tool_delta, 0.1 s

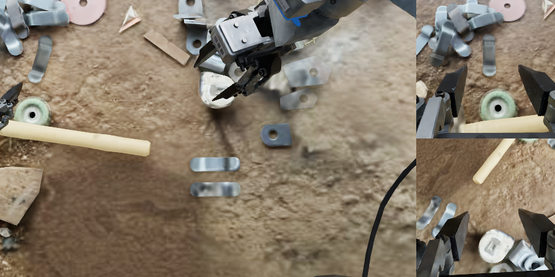R 6 598 123, -57 76 -30, -47 0 88, 55. L -314 651 130, 17 74 65, 97 0 -25, 55. Camera 767, 1 100 7, 100 -1 0

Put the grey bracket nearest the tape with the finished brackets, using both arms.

done
